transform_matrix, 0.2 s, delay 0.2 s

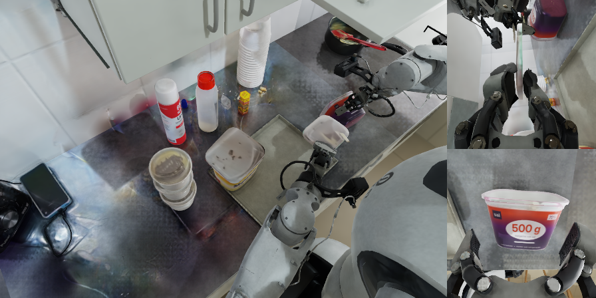R 328 -365 88, 38 -5 -92, -14 -99 0, 119. L 275 -129 147, 29 -95 -10, 0 11 -99, 8. Camera 169 358 820, 37 -37 -85, -69 -72 1
right matrix: 0.914 -0.137 0.383 0.328 -0.125 -0.991 -0.054 -0.365 0.387 0.002 -0.922 0.088; gripper: 0.119
left matrix: -0.957 0.002 0.290 0.275 -0.288 0.109 -0.951 -0.129 -0.033 -0.994 -0.103 0.147; gripper: 0.008

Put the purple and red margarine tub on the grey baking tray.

right matrix: 0.881 0.172 0.441 0.339 0.154 -0.985 0.077 -0.365 0.448 0.000 -0.894 0.113; gripper: 0.101
left matrix: -0.957 0.004 0.290 0.275 -0.288 0.109 -0.951 -0.130 -0.035 -0.994 -0.104 0.147; gripper: 0.002
